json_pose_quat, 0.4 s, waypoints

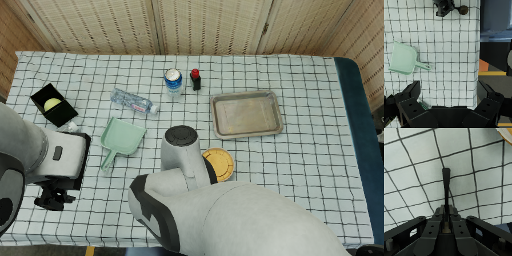R 331 48 50, -29 8 -95, -24 -97 -1, 6. L 337 246 315, 2 -1 -100, -100 0 -2, 85. Camera 233 -17 858, 39 3 -92, 6 -100 -1
{"right": {"position": [0.331, 0.048, 0.050], "rotation": [0.023, -0.981, 0.121, 0.151], "gripper": 0.006}, "left": {"position": [0.337, 0.246, 0.315], "rotation": [0.004, -0.706, 0.708, -0.008], "gripper": 0.085}}

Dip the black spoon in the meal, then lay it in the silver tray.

{"right": {"position": [0.349, 0.022, 0.129], "rotation": [-0.015, -0.972, 0.228, -0.059], "gripper": 0.000}}
